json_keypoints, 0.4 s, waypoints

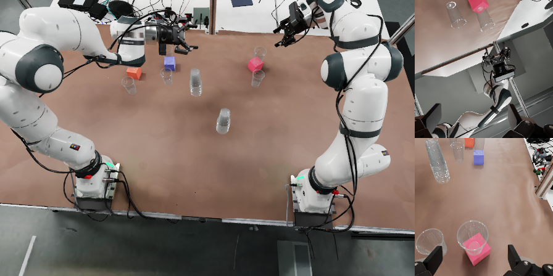R 711 -323 228, 1 69 -72, 100 5 5, 89. L 533 65 380, 18 -97 -18, 91 9 41, 90. Camera -266 -20 1124, 39 1 -92, 7 -100 1
{"right": {"points": [710.7, -406.2, 314.7, 656.9, -326.0, 225.0, 765.7, -320.6, 230.9]}, "left": {"points": [510.8, 180.6, 401.8, 582.3, 69.7, 402.6, 483.1, 59.6, 357.2]}}

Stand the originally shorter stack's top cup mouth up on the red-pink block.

{"right": {"points": [707.9, -407.4, 312.7, 651.2, -329.6, 222.6, 760.4, -324.9, 224.3]}, "left": {"points": [511.6, 180.5, 401.6, 582.9, 69.5, 402.7, 483.9, 59.5, 357.0]}}
